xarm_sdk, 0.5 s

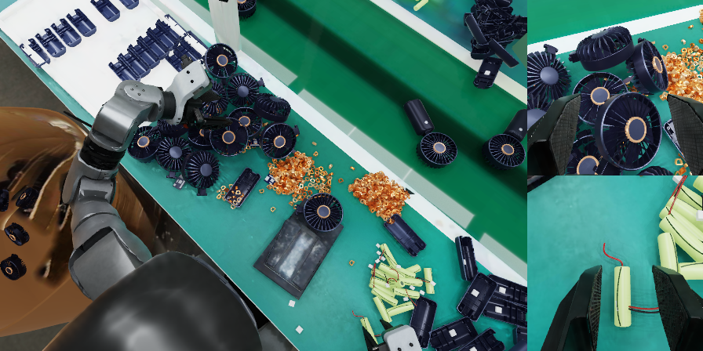R 206 -216 53, 30 60 -74, 89 -45 -1, 33. L 295 276 165, 73 -33 -60, -37 -93 6, 59. Camera 117 -10 708, 23 23 -95, 70 -72 0
right.set_servo_cartesian([205.6, -215.6, 52.6, -179.6, -42.1, 63.1])
right.set_gripper_position(337)
left.set_servo_cartesian([294.8, 275.9, 165.0, 174.0, -52.7, -17.2])
left.set_gripper_position(610)

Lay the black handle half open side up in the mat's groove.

right.set_servo_cartesian([201.1, -222.7, 50.5, -179.4, -41.7, 62.5])
right.set_gripper_position(330)
left.set_servo_cartesian([294.8, 275.8, 165.0, 174.0, -52.8, -17.2])
left.set_gripper_position(598)
